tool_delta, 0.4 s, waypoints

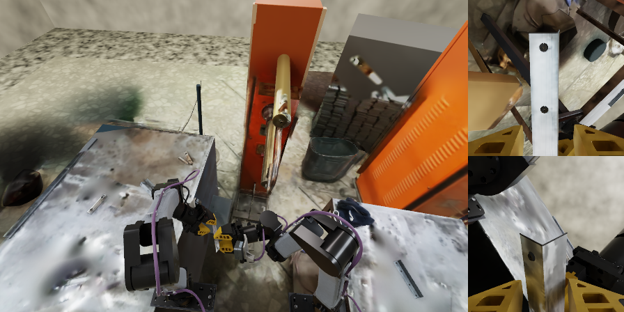R -42 725 244, -98 1 -20, -12 -83 54, 26. L -74 756 309, 69 72 -6, 64 -56 52, 27. Camera 852, 1 76 65, 100 -2 0

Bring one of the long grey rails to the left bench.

R500500500500500500474 L503505509498501500499
